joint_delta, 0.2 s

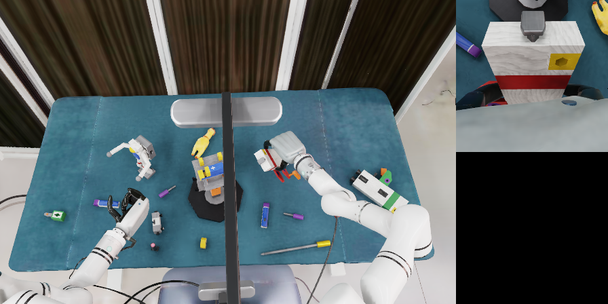R joints 42 -79 34 -78 -65 22 -28, 533 -177 154, 4 43 -90, 88 41 23, 66, tips -13 87 133, -25 140 150, -24 69 86, -40 74 74, -55 78 62. L joints -27 -56 -3 -124 -99 -64 -51, 391 288 257, 81 54 -24, 48 -84 -25, 48, tips -11 89 128, 3 131 152, 10 72 83, 28 75 80, 45 79 71. Camera -43 0 1238, 49 -2 -87, -6 -100 -1

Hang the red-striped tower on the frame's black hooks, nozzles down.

R504511529483541462553452t500500500i500501500 L500500500500500500500507t500500500i500500500
